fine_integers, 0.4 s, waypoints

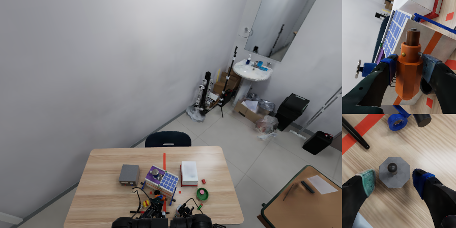R 152 -96 27, 50 49 -72, 70 -72 -1, 45. L 214 13 128, 76 -62 -22, -42 -20 -88, 30. Camera -86 -20 1222, 70 -3 -71, -3 -100 2
15196,-9642,2709,-24724,-10031,-10029,4520,21371,1328,12810,-13877,17782,-17618,2990

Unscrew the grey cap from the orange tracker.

13817,-10904,5345,-24754,-9914,-10027,4616,21350,1319,12806,-13886,17778,-17620,0
